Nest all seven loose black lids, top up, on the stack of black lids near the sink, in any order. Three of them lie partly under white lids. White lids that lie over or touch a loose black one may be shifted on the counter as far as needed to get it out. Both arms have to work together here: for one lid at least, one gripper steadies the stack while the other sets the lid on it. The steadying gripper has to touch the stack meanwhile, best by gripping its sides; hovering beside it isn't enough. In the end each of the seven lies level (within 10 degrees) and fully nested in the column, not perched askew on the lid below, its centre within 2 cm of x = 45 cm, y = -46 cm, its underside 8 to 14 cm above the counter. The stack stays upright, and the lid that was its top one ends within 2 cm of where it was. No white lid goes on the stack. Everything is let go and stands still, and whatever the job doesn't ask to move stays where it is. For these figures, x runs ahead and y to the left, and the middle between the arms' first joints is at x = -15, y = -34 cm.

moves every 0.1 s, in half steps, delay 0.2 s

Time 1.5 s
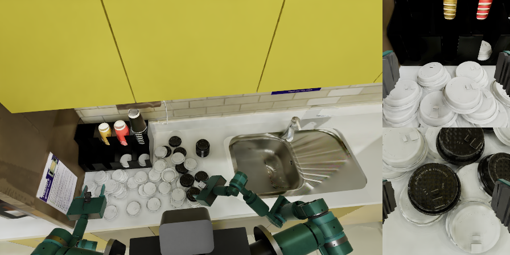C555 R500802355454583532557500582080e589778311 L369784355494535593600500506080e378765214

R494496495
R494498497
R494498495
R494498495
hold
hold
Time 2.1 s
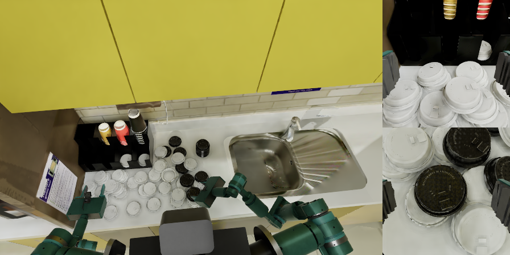C555 R499802354453583532556500583080e588778310 L369784355494535593600500506080e378765214

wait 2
R494508503
R486518505
R483520507502500500500
R485516507
R488520505
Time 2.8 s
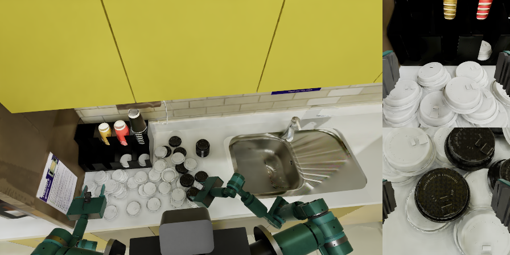C555 R496804355453582532556500583080e587778310 L369784355494535593600500506080e378765214

R488522503502500498500e503498508
R490520503e503498510
R492522503
R494526503
R498524502502500500500
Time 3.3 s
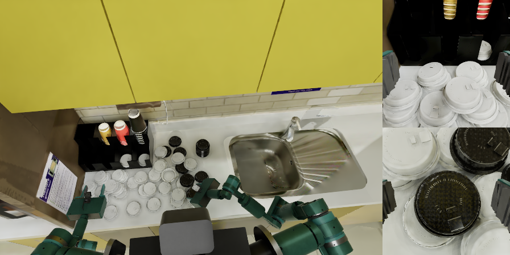C555 R493810355453582533556499583080e587778310 L369784355494535593600500506080e378765214

R500520500
R502516500
R502512500
R500508500
R500506500
